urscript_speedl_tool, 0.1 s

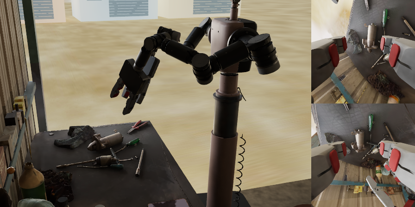R -136 603 1726, -39 85 -34, 67 1 -74, 101. L -184 580 1581, -39 82 42, 55 57 -61, 101. Base. Camera 856, 0 34 94, 100 0 0

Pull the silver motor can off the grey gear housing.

speedl(in_tool([0.000, 0.000, 0.000, 0.00, 0.00, 0.00]), a=5) # right
rq_move(13) # right
speedl(in_tool([0.000, 0.000, 0.000, 0.00, 0.00, 0.00]), a=5) # left
rq_move(12) # left
set_base([0.047, 0.019, -0.02])
